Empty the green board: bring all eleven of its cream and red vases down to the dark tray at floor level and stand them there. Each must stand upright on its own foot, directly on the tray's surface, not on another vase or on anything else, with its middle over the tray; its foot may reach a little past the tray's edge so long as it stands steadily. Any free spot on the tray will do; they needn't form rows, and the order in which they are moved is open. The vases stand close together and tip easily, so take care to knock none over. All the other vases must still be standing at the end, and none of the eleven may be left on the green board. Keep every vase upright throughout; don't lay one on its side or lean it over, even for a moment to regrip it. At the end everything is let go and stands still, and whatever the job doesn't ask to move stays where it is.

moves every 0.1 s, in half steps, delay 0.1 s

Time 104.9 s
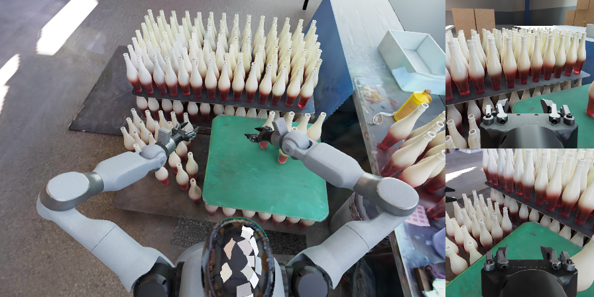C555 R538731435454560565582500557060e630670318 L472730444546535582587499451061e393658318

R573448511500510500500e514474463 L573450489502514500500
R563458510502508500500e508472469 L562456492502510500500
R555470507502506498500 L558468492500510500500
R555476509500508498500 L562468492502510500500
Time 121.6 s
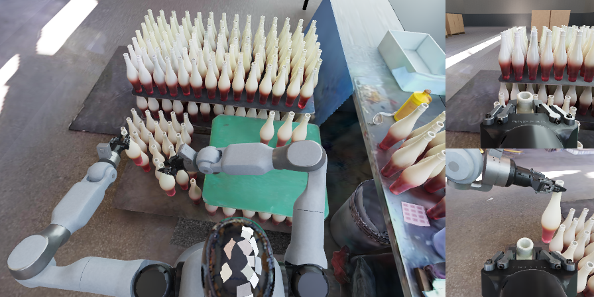C555 R432743390424560522528500596028e570662353 L387742440502534594600500498028e370692283

R474556498e490574525 L496568498
R478560495 L500570498
R479560491496498502490 L500570498
R484560495e491566515 L500570496
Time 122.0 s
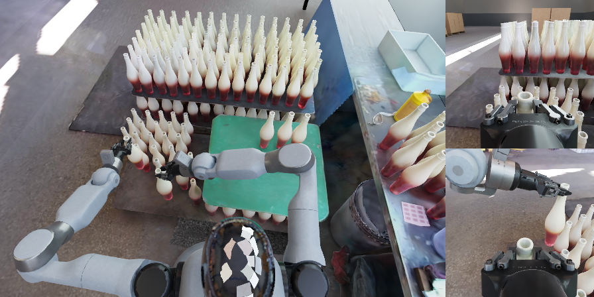C555 R427754389423560522527500596028e566673356 L386753440502534594600500498028e371692286

R488564499e497574512 L500568496
R492564497 L500568496
R494564494 L502568496
R494564496 L500570496
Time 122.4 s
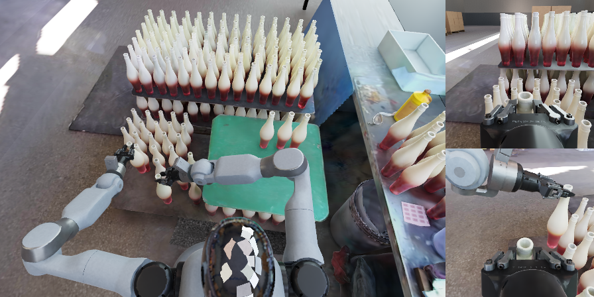C555 R425766388423560521526500597028e565684358 L386765440502534594600500498028e372694292

R498564498e498562502 L500570496
R498570500500498500490e498568502 L498574496
R500576498 L500580496e517502553
R500578496 L498582494e522502559
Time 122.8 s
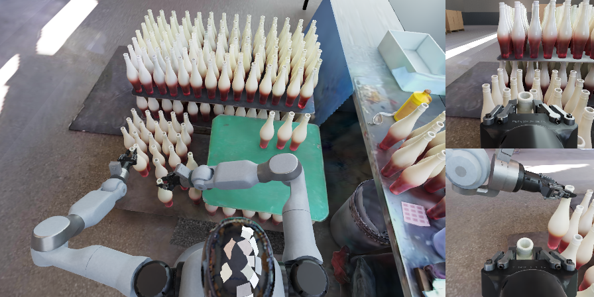C555 R424778389423560521525499597028e563694359 L387777440502534594600499498028e374696298

R498556494 L498560494
R498552494 L494552496
R496550498 L496554496
R500540496 L500544494
